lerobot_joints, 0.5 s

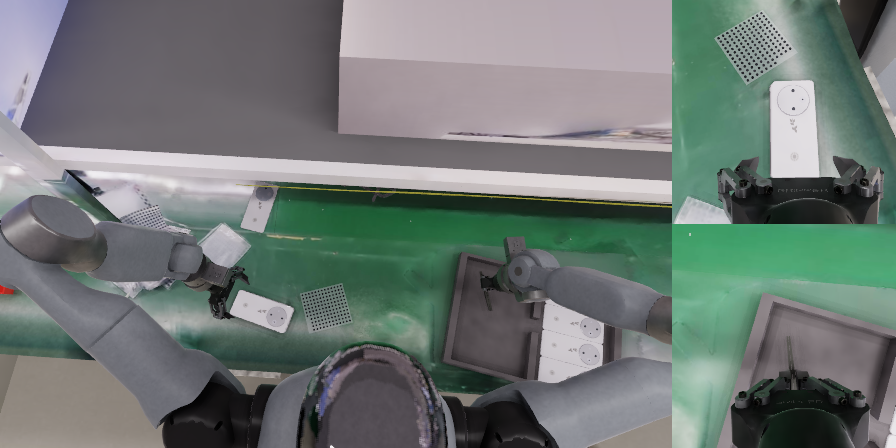R joints -125 -29 45 114 127 -25 27, 356 -350 66, 14 2 -99, 10 -100 0, 7. L joints 119 44 -23 -113 -38 -8 20, 277 294 68, -8 -30 -95, -96 27 -1, 93. Camera 15 35 1279, 38 2 -92, 6 -100 1
{"right_j1.pos": -124.9, "right_j2.pos": -29.3, "right_j3.pos": 45.4, "right_j4.pos": 113.6, "right_j5.pos": 127.4, "right_j6.pos": -25.4, "right_j7.pos": 26.8, "right_grip.pos": 7, "left_j1.pos": 119.3, "left_j2.pos": 44.2, "left_j3.pos": -23.1, "left_j4.pos": -113.5, "left_j5.pos": -38.1, "left_j6.pos": -8.2, "left_j7.pos": 20.1, "left_grip.pos": 91}

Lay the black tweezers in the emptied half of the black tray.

{"right_j1.pos": -124.0, "right_j2.pos": -29.2, "right_j3.pos": 40.1, "right_j4.pos": 110.7, "right_j5.pos": 124.0, "right_j6.pos": -23.7, "right_j7.pos": 21.6, "right_grip.pos": 0, "left_j1.pos": 119.3, "left_j2.pos": 44.2, "left_j3.pos": -23.1, "left_j4.pos": -113.5, "left_j5.pos": -38.1, "left_j6.pos": -8.2, "left_j7.pos": 20.1, "left_grip.pos": 92}
